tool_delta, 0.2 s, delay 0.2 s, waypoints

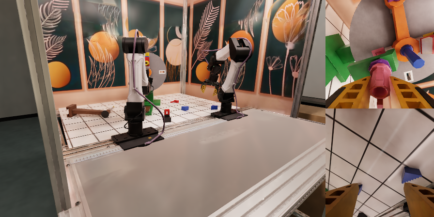R 320 225 1233, -25 97 5, 87 24 -42, 63. L -102 144 1156, 0 -1 100, 29 -96 -1, 22. Camera 328, 0 26 96, 100 0 0

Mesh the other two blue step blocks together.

R493543493480484509499 L500501500499501500490
